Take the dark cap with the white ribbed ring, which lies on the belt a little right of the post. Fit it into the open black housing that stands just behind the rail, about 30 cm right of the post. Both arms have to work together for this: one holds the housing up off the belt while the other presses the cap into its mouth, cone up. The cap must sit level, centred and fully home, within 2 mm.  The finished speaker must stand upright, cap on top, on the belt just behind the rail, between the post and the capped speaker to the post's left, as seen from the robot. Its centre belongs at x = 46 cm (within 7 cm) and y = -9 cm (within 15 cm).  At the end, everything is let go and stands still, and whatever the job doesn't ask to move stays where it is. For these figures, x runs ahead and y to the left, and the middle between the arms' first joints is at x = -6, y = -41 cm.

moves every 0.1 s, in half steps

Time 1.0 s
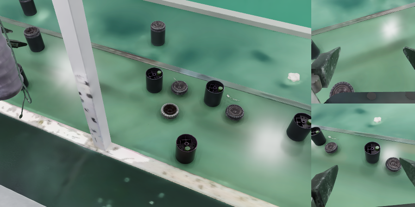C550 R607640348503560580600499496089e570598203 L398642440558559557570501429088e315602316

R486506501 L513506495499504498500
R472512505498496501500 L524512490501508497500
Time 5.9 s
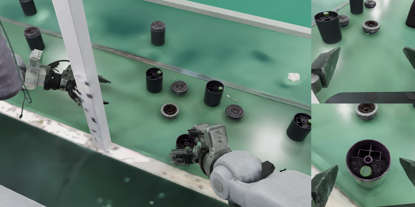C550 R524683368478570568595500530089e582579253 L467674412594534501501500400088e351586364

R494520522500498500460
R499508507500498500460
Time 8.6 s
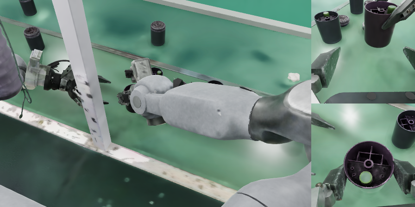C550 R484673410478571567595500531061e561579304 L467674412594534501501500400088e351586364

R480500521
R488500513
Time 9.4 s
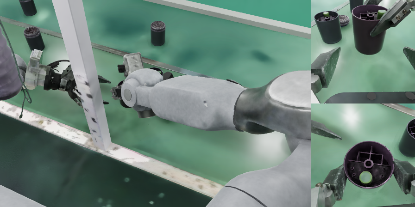C550 R479673415478571567595500531061e557580309 L467674412594534501501500400088e351586364

R498500505
hold
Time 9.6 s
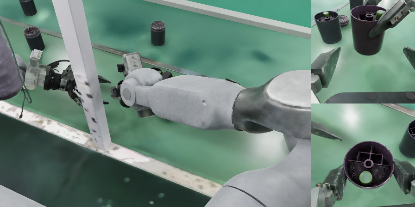C550 R479673415478571567595500531061e556580309 L467674412594534501501500400088e351586364

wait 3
L522504500
L542508503
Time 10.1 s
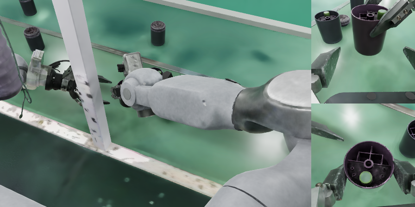C550 R479673415478571567595500531061e556580309 L470675412594534502502500400088e353586365

L564512503
L569516505
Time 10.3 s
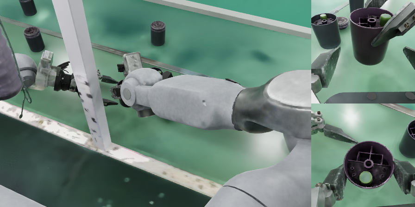C550 R479673415478571567595500531061e556580309 L476676413594534501501500400088e357587368

L561518502e535524518
L548516500e527524513
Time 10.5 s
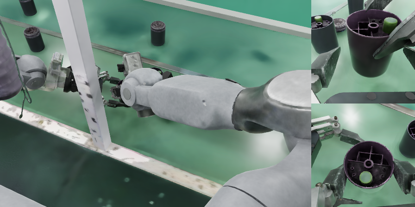C550 R479673415478571567595500531061e556580309 L482678412594534501501500400088e361589369

L525508503500498500460
L509502501500500500460
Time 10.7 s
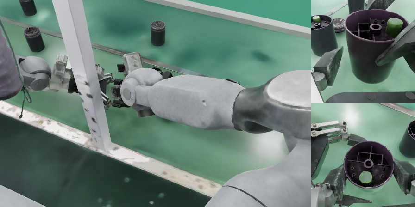C550 R479673415478571567595500531061e556580309 L484679413594534501501500400081e362591370

L501500502500500500468
L503500501500500500486
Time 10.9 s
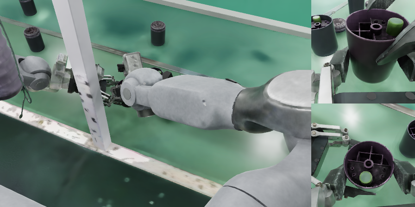C550 R479673415478571567595500531061e556580309 L484679413594535501501500400060e362591370

L502498499500500500489
L502498499500500500489
L500500500500500500489
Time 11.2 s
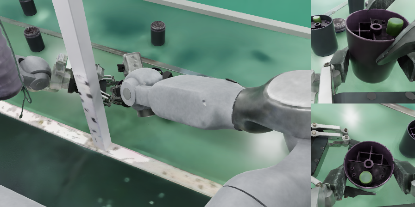C550 R479673415478571567595500531061e556580309 L484679413594535501501500400060e362591370

R499500498500500500528 L500500500
R499500498500500500528
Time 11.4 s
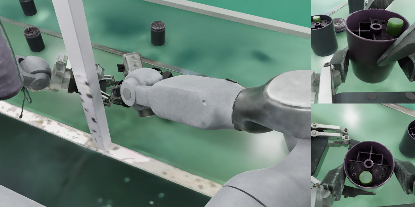C550 R479673415478571567595500531072e556580309 L484679413594535501501500400060e362591370

R499498498500500500523
R502498499500500500508
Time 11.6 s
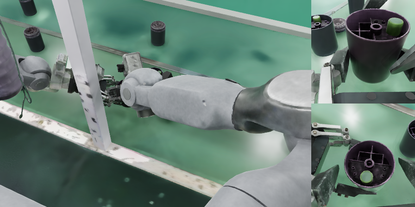C550 R479673415478571567595500531086e556580309 L484679413594535501501500400060e362591370

R505480485
R509464473
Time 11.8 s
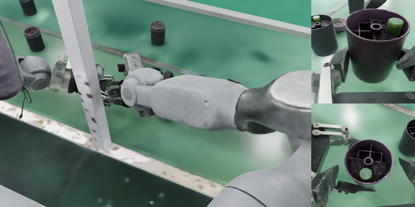C550 R480671413478571567595500531088e558579307 L484679413594535501501500400060e362591370

R521454461
R533454454
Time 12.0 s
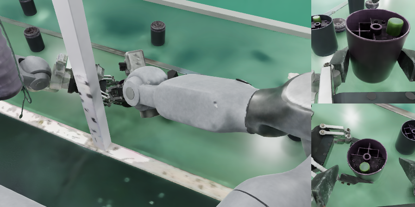C550 R482667409478571567595500531088e561576303 L484679413594535501501500400060e362591370

R535462458
R544494470
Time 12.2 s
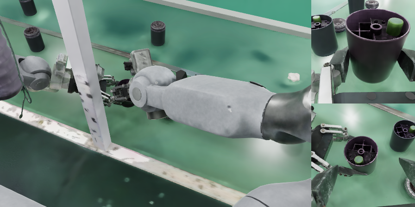C550 R485663406478570568595500531088e564574298 L484679413594535501501500400060e362591370

R556524478
R570540481
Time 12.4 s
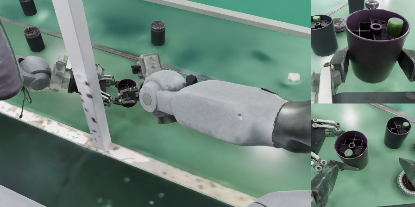C550 R491666404477570568595500532088e567575295 L484679413594535501501500400060e362591370

R570542481
R568540481
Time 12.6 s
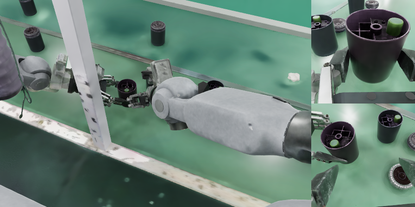C550 R497669402477570568595500532088e570576291 L484679413594535501501500400060e362591370

R570542481
R564540483
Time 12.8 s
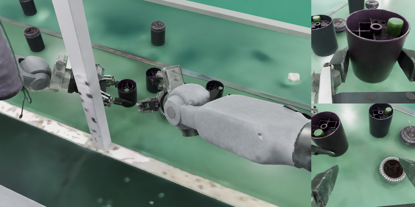C550 R503672401477570568595500532088e572577287 L484679413594535501501500400060e362591370

R559536485
R547528488
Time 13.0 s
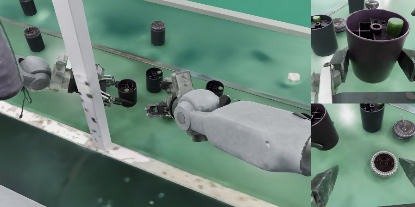C550 R508675400477570567595500532088e573578285 L484679413594535501501500400060e362591370

R537522490
R529518493
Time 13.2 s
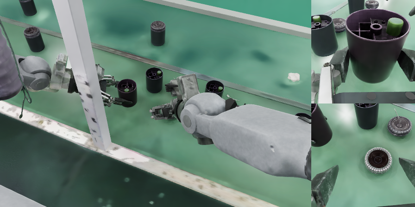C550 R512677399478570567595500531088e574578283 L484679413594535501501500400060e362591370

R519514494 Le494508496
R517512495 Le494508496
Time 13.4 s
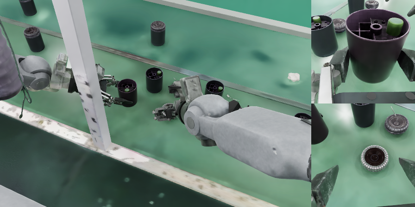C550 R513678399478570567595500531088e575579282 L484679413594535501501501400060e362591370

R515512494
R517512495
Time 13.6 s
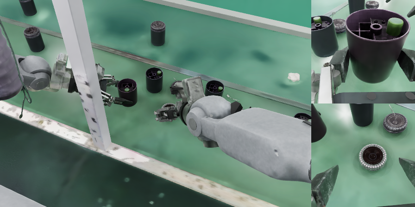C550 R514678398478570567595500531088e575579282 L484679413594534502501501400060e361591370

R515512494
R516512496
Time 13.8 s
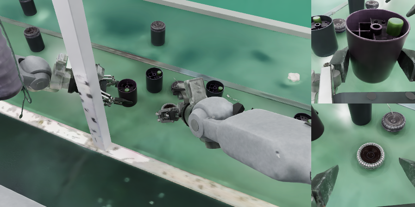C550 R516679398478570567595500531088e575579281 L484679413594534501501500400060e361591370

R517512493
R513510495
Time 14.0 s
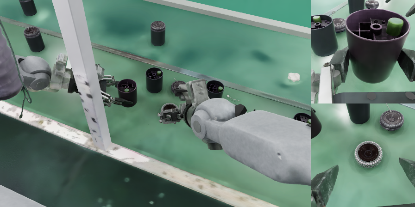C550 R517680398478570567595500531088e575579280 L484679413594535501501500400060e361591370

R507506497
R502504499
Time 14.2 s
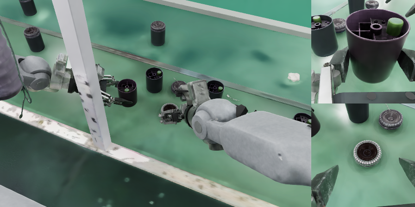C550 R518680398478571567595500531088e576579280 L484679413594535501501500400060e361591370

R502504499
R501504497
R501504497
hold
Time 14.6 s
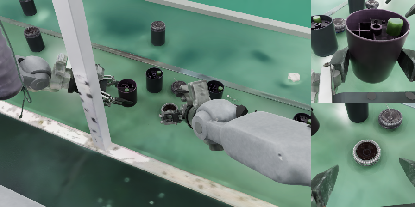C550 R518680398478571567595500531088e575580280 L484679413594535501501500400060e361591370

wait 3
R496514512
R493526525
